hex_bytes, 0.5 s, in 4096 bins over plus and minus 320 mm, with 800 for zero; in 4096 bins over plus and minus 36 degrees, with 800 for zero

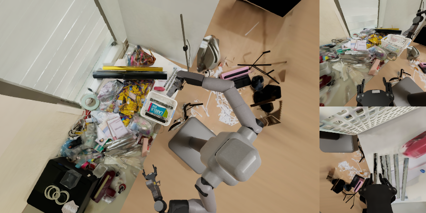R 159 1394 367, 3 100 -3, -74 4 67, 24. L -82 1253 -289, -33 59 74, 91 1 41, 70. Camera 1406, 0 99 14, 100 0 0

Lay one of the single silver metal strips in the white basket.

7EA7F58128138037FEFFF800800800800800800000
